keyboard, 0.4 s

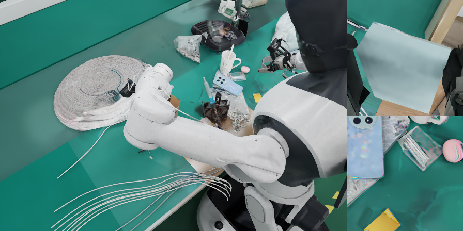R 450 902 922, -65 56 52, 59 -5 80, 120. L -114 903 636, -23 96 16, 47 -3 88, 65. Camera 1106, 0 83 56, 100 0 0

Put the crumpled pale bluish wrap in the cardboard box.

L> d29 f5 w88 i9 e17 j12 x41
